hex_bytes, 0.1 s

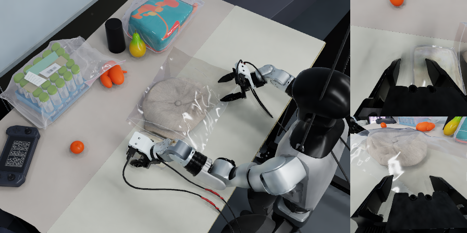R 171 1117 900, -90 43 -8, -6 6 100, 82. L -123 1129 638, -64 71 30, 40 -4 92, 51. Camera 1148, 0 82 57, 100 0 0

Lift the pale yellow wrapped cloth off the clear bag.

8008008008008008000007F98017FF80680A7FE648
